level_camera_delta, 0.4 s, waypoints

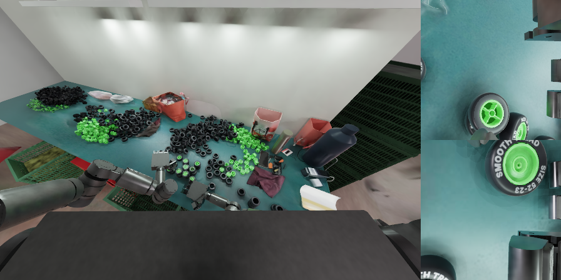R -98 806 230, -1 100 0, 58 0 -82, 60, tips -59 -57 142, -74 -125 141, -51 -145 140, -6 -90 65. L -300 719 415, 0 100 1, -65 -1 76, 54, tips -57 79 131, -66 138 126, -45 168 130, -11 105 32. Base. Camera 829, 0 75 66, 100 0 0

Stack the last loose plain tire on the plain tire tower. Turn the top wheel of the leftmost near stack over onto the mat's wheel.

R497462502500500501502t500500500i500500500m500500500r500500499 L500500500500500500502t500500500i500500500m500499500r500500500 B500500500
